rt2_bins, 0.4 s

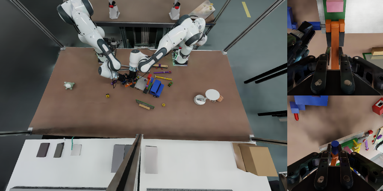R 377 -153 96, -15 61 -78, -81 37 45, 17. L 426 -110 140, 36 -16 -92, 42 91 1, 16. Camera 877 25 1053, -31 0 -95, -2 100 0

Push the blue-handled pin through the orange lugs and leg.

0 130 133 128 128 128 128 255 126 129 128 128 128 128 255
